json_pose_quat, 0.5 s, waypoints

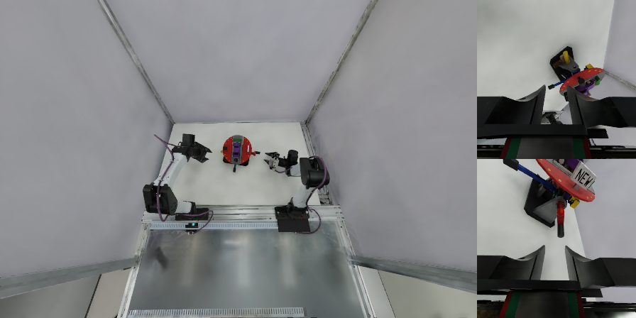R 362 -175 78, 39 90 -18, 66 -14 74, 43. L 334 207 170, 51 -23 -83, 69 -47 55, 45. Camera -146 2 970, 49 1 -87, -1 -100 -2
{"right": {"position": [0.362, -0.175, 0.078], "rotation": [0.102, -0.413, -0.646, -0.634], "gripper": 0.043}, "left": {"position": [0.334, 0.207, 0.170], "rotation": [0.230, 0.840, 0.458, 0.176], "gripper": 0.045}}

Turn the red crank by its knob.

{"right": {"position": [0.381, -0.170, 0.080], "rotation": [0.095, -0.395, -0.652, -0.640], "gripper": 0.044}, "left": {"gripper": 0.046}}
